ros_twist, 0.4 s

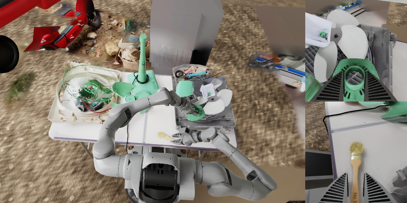R 339 -101 20, 18 63 -76, 96 -27 0, 36. L 525 -254 129, 23 -63 -74, -94 -34 0, 48. Camera -179 27 1293, 54 3 -84, 8 -100 2

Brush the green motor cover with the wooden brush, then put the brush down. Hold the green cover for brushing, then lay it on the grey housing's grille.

right_twist: {linear: {x: -0.005, y: -0.008, z: 0.015}, angular: {x: 0.00, y: 0.00, z: 0.00}}
right_gripper: {position: 0.038}
left_twist: {linear: {x: 0.000, y: -0.001, z: 0.001}, angular: {x: 0.00, y: 0.00, z: 0.00}}
left_gripper: {position: 0.068}
